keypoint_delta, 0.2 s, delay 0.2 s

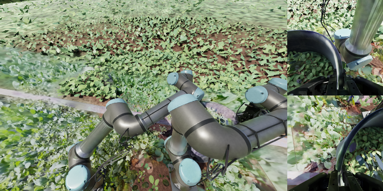R 596 662 352, -10 98 -14, -98 -8 17, 13. L 275 658 392, 2 71 -70, -100 6 3, 14. Camera 1054, -2 73 69, 100 3 0

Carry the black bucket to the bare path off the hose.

R507524442483498502507500500 L518522466501499500474501498
